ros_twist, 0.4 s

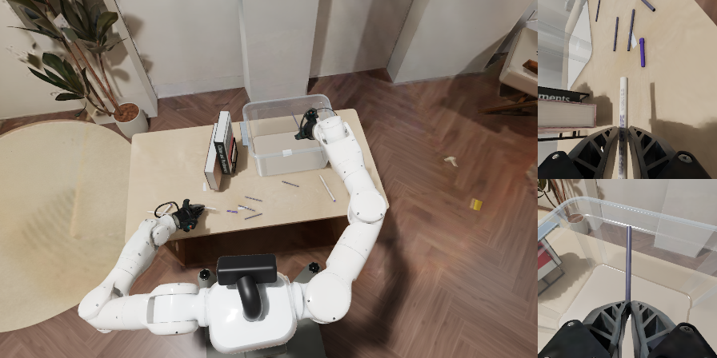R 705 -222 268, 63 33 -71, 46 -89 0, 7. L 455 224 65, 58 -57 -58, -63 15 -77, 8. Camera -114 -45 1360, 47 -2 -88, -6 -100 0

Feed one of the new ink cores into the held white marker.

right_twist: {linear: {x: -0.105, y: -0.009, z: -0.002}, angular: {x: -0.04, y: 0.02, z: 0.06}}
right_gripper: {position: 0.016}
left_twist: {linear: {x: 0.000, y: 0.000, z: 0.000}, angular: {x: 0.00, y: 0.00, z: 0.00}}
left_gripper: {position: 0.000}
